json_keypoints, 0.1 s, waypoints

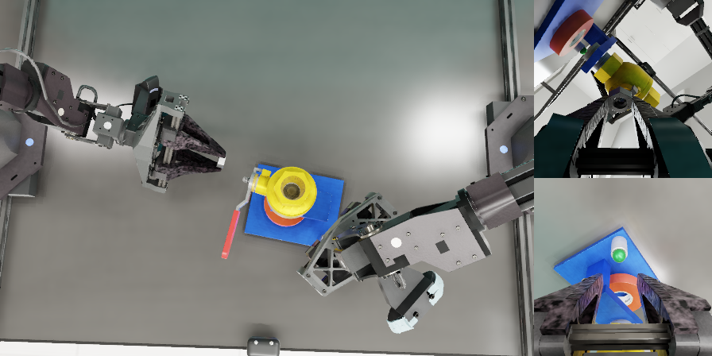R -155 -104 88, 10 10 -99, -74 67 0, 34. L -42 75 119, -21 -96 -18, 63 -27 72, 21. Camera -194 5 811, 18 -1 -98, 3 -100 1
{"right": {"points": [-167.0, -115.8, 206.4, -135.5, -121.9, 87.7, -175.4, -85.8, 87.5]}, "left": {"points": [-17.0, 190.8, 141.2, -28.7, 69.8, 134.3, -54.9, 81.1, 104.2]}}

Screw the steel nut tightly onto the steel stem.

{"right": {"points": [-168.2, -115.8, 206.8, -136.1, -122.1, 88.2, -175.8, -85.4, 87.8]}, "left": {"points": [-26.9, 179.0, 138.5, -48.5, 60.0, 140.1, -69.0, 67.1, 119.8]}}
